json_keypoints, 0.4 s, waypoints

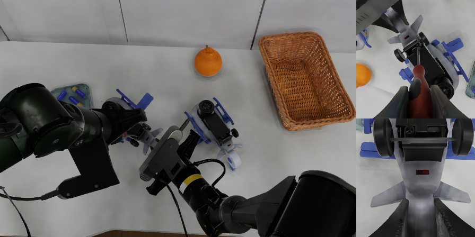R 303 69 101, 71 58 -41, 71 -55 44, 16. L 256 135 254, 42 -14 -90, -27 92 -27, 18. Camera 16 0 761, 48 4 -88, 7 -100 0
{"right": {"points": [218.0, -0.2, 149.6, 290.2, 79.1, 92.9, 315.6, 59.2, 108.8]}, "left": {"points": [205.9, 151.4, 361.7, 250.9, 152.2, 248.9, 261.0, 117.5, 258.9]}}

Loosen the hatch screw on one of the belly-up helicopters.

{"right": {"points": [217.6, -0.9, 148.8, 295.4, 74.0, 95.5, 309.5, 63.0, 104.3]}, "left": {"points": [208.5, 150.9, 356.2, 255.7, 143.3, 245.6, 261.1, 124.8, 251.0]}}
